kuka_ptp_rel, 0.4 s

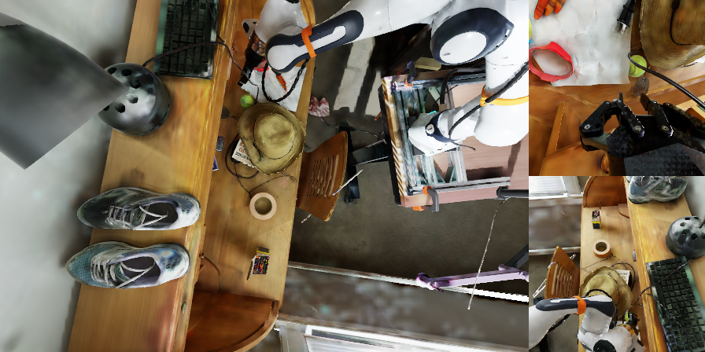R joints -40 49 20 -82 18 151 -24, 755 -303 117, 48 17 -86, 29 90 33, 41. Camera 718 148 944, -1 -6 -100, -99 12 0

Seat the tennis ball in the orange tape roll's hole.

PTP_REL {A1 -0.12, A2 0.06, A3 0.62, A4 -0.49, A5 -0.13, A6 0.23, A7 -1.56}
GRIP(40.0)
